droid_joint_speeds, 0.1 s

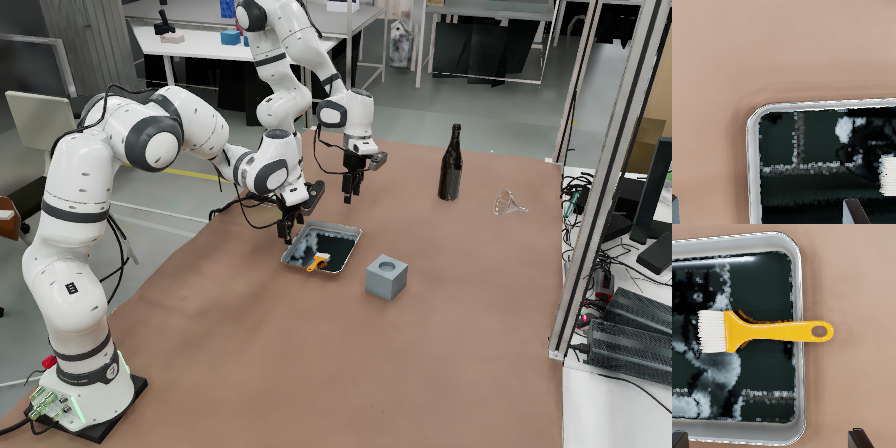R joints 59 22 10 -114 -3 147 72, 217 87 143, 1 18 -98, 0 -98 -18, 87. L joints -10 -19 -20 -164 -28 147 -4, 313 343 140, 0 -17 -98, -1 -98 17, 87. Camera 773 -1108 1018, -28 79 -54, 94 34 0

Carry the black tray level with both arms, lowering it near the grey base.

[0.00, 0.00, 0.00, 0.00, 0.00, 0.00, -0.01, 0.00, -0.02, 0.00, 0.02, 0.00, 0.01, 0.00, -0.01, 0.00]
